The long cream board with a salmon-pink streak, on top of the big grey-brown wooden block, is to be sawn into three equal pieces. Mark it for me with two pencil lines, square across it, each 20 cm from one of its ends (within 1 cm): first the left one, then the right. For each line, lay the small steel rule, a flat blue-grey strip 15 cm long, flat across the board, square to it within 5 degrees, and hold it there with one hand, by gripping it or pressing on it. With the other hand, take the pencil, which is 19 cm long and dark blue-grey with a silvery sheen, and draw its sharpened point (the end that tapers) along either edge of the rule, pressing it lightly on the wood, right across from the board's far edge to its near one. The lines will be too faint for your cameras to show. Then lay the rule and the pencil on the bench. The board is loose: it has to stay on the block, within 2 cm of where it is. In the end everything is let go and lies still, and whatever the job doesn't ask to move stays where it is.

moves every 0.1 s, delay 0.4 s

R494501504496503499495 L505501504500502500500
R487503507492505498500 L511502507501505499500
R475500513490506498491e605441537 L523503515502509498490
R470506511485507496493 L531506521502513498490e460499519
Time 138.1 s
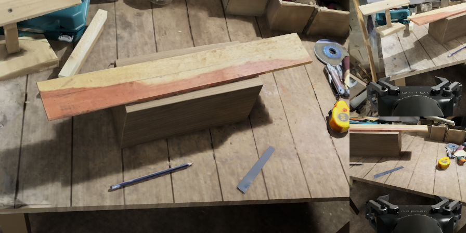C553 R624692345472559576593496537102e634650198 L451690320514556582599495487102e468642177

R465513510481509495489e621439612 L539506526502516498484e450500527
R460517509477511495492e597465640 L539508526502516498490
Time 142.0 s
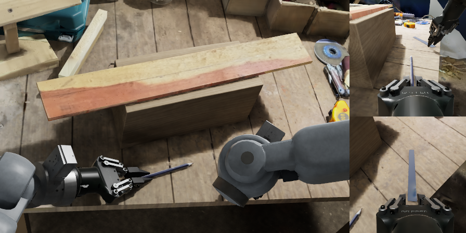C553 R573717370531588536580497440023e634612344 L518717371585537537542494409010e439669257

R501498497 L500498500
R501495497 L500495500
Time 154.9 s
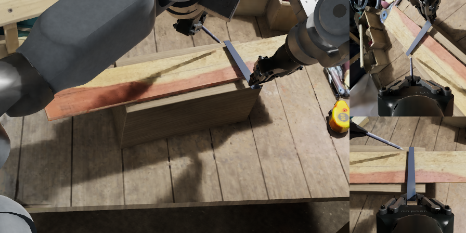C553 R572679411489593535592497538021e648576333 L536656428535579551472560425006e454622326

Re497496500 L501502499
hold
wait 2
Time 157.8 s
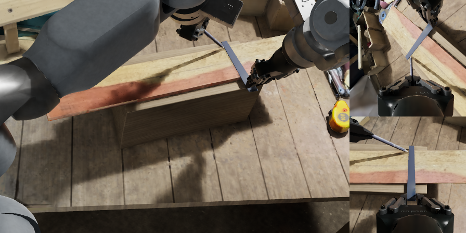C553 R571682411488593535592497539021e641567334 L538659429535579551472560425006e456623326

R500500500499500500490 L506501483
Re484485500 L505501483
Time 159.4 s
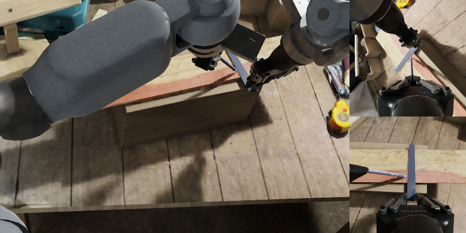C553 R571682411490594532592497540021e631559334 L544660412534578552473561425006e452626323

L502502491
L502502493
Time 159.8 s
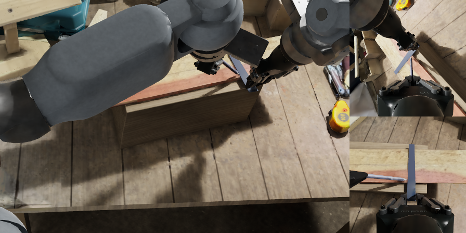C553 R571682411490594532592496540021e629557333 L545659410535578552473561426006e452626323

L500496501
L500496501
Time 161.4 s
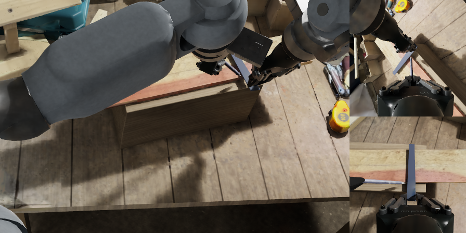C553 R572680410491595531593497538021e627553332 L546657407536579550474560425006e450626322

R497499458499514502490 L486519468491495484495
R494503459499515504490e558588504 L486519470492495485495
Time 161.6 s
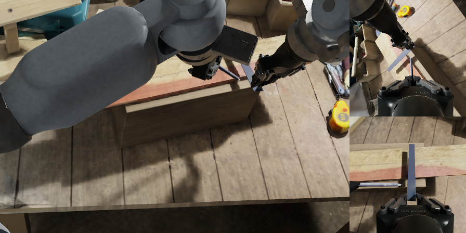C553 R572677407492595531594497533021e627551330 L543657403540578548480559421006e447628319

R493505462498515504490e532568502 L486520470492495485495
R494509467498515503490 L487521472491495485495e487530451
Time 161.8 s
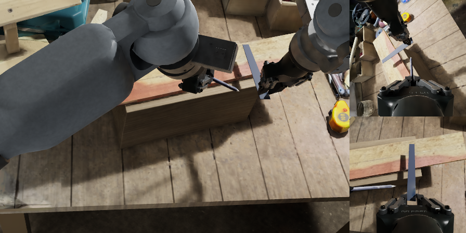C553 R575675398499595532598494519021e636554327 L539661395550575544492554416006e440636311

R496512471499515502490 L486522473491495485495e490527450
R497518476500514501490 L486523476491495484495
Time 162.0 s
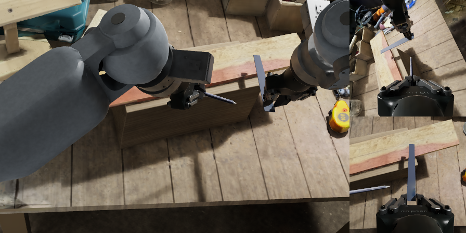C553 R576675392503595532599494510021e648566328 L537665391555572542499551414006e437641304

R499521480500514501490 L485526479491495485495
R499528485499515500490 L485528483491494485495
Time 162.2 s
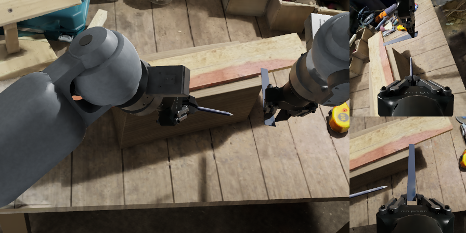C553 R576677383505595531600496495021e655582329 L533670383563567539510543410006e432648292

R499533490499515500490e489528512 L484530486491494485495
R498537493499515500490e488535512 L484535492490494485495
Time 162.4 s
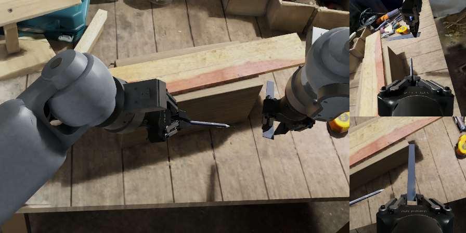C553 R576680378508595530599497483021e656587330 L531675377569561538518536408006e430653282

R497540494498516501490 L484538497490494485495
R496542496499515500490 L484543501490494485495
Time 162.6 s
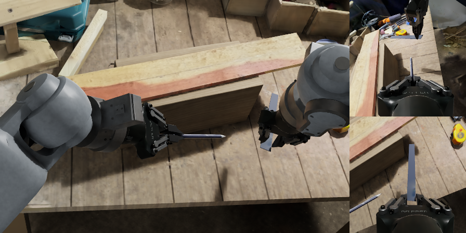C553 R575684374511595529596498472021e654590332 L528680373575555536524528407006e428656272

R498544497499514500490 L484547503490494485495
R499538497499509500490e492536502 L487548506491495488495
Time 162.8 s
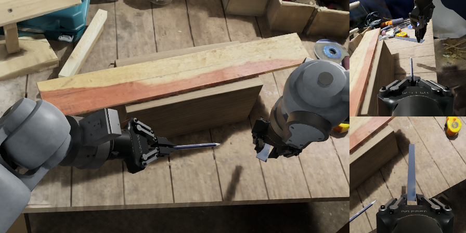C553 R576691372514595527592497462021e652595334 L526687370580548536530519407006e428658264

R501530500500505500490e497534498 L490547508493496492495
R498519499499503501490 L495533506496497495495
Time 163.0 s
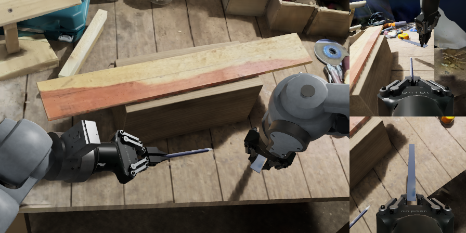C553 R575700371517596524587497451021e649601336 L523694369584541536535510407006e430660259

R499510501 L497522503497498498495
R498505503 L499513500
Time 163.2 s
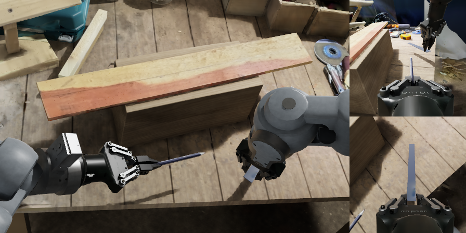C553 R574708370519596522583497444021e646607338 L521703370587534537539501408006e432664257

R499505502 L501510499
R499503501 L502505499
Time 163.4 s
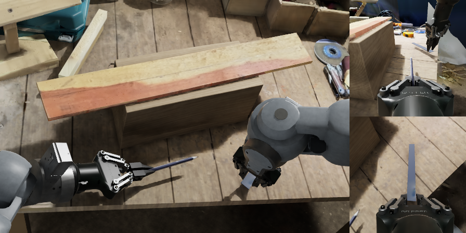C553 R575713369520596522581496442021e646612338 L519710371587531537541496409006e435666257

Re501506498 L502503499
Re501506499 L501501499e505504499
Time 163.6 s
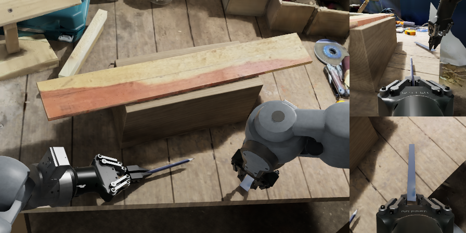C553 R575716369519596521581496441021e646614338 L518715371587530538542494410006e437667257

L501501499
R500499502 L501502499
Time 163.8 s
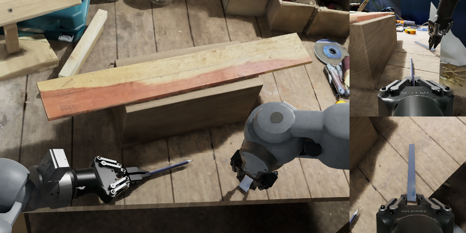C553 R574717369519596521581496441021e646615338 L518716371587530538542493410006e437668257

R500499502 L502502499
L501502499
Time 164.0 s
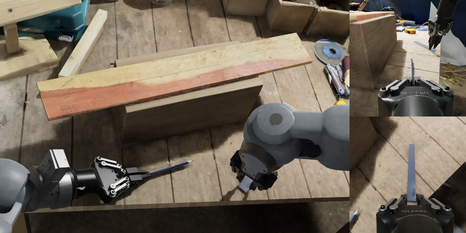C553 R574717369520596521581496441021e646615337 L518716371587530538542493409006e437668257

hold
hold
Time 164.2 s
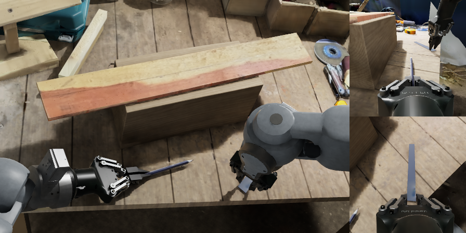C553 R574717369519596521581496441021e646616337 L518716372587530538542493409006e438669257

hold
hold
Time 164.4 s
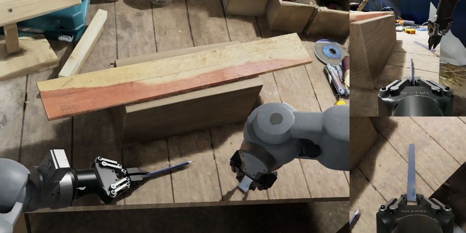C553 R574717370519596521581497441021e646616337 L519716371587530538542493409006e438669257

hold
R500500500500500500522 L500500500500500500523
R500500500500500500522 L500500500500501500523
R500500500500500500518 L500500500500501500518
R501500500500500500505 L500499501500500500505
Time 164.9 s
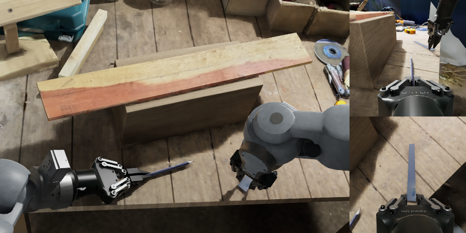C553 R574717370519596521581497441021e646616337 L519717371587530538542493410006e438669257

hold
hold
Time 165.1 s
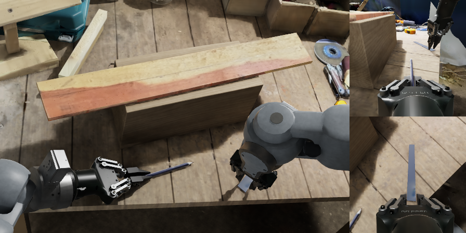C553 R574717370519596521581497441022e646616337 L519717371587530538542493410009e438669257

hold
R499486499 L500485499
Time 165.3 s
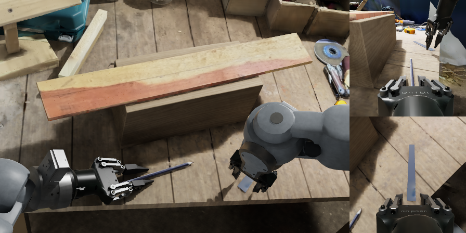C553 R574717370519596521581497441040e646616337 L518717371587530538542493409027e438669257

R499472499 L500470499
R499458493501500500511 L500457491502500500518
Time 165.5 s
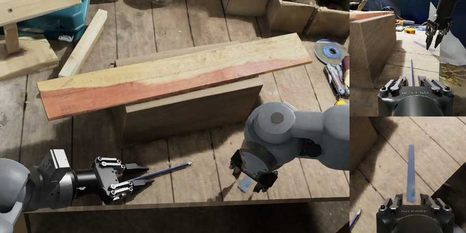C553 R574717370519596521581497441041e646616337 L518717371587530538542493409028e438669257

R501452484501500500511 L502453482501500500518
R500458480501500501515 L504461477501501500527
R500467482501500501510 L504467480502501500517
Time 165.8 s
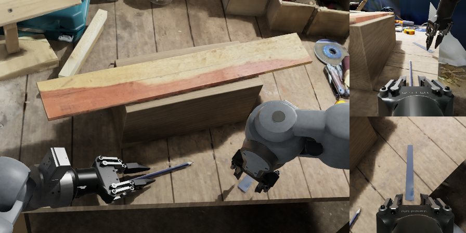C553 R575714369520596520581496441041e646614337 L519713371588531537542492409028e437668257

R500483489500499500506 L502484488500500500510
R500494498 L501493496
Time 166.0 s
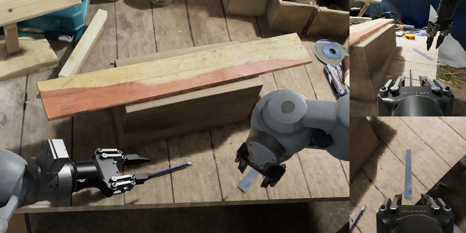C553 R575707368520596520580496441044e647611337 L518707370587530538542493410033e435666255

hold
hold
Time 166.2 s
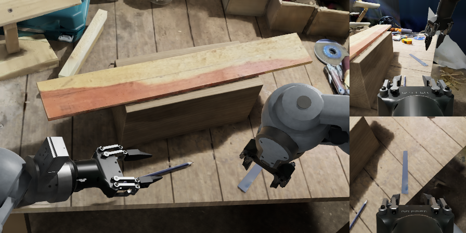C553 R575698364520596521580496441053e649607336 L519698366587530538542493409050e432663252

L498500501
L498500501
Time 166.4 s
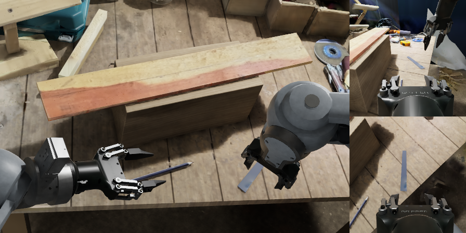C553 R575694361520596521581497441059e650604336 L520694363588530538542493409059e430662249

hold
hold
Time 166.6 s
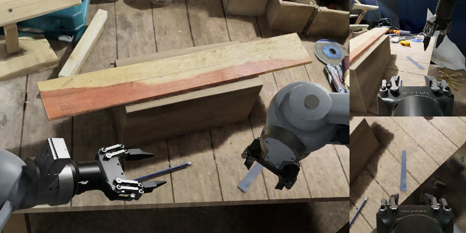C553 R575694361520596521581496441059e650604336 L520694362588530538542493409060e430662249

hold
hold
